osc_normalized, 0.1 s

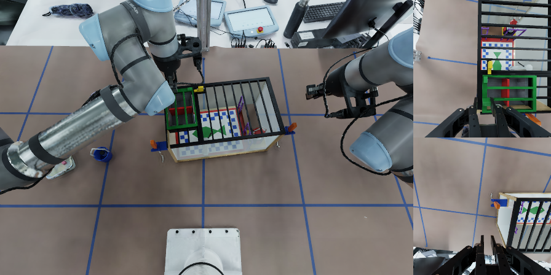R 526 -359 271, 31 4 -95, -13 99 0, 21. L 589 93 230, 0 0 -100, -99 -13 0, 35. Camera 186 -8 796, 35 -2 -94, -1 -100 1

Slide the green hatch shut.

[0.000, 0.000, 0.000, 0.000, 0.000, 0.000, 0.52, -0.002, 0.000, -0.002, 0.000, 0.000, 0.000, 0.23]
